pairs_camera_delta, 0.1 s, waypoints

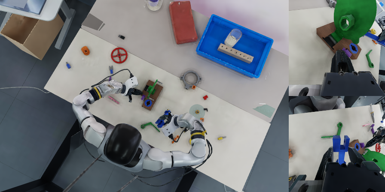R 92 130 1402, -64 8 76, -50 -80 -33, 35. L -16 -17 1456, 81 16 56, 22 80 -56, 0. Camera 1468, 0 -17 -98

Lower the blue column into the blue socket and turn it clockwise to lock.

R: position x=-17 y=-16 z=-15 rotation rx=-4.1 ry=-10.7 rz=+10.9 grip=-35 | L: position x=+1 y=+4 z=+9 rotation rx=+0.0 ry=+0.2 rz=+0.8
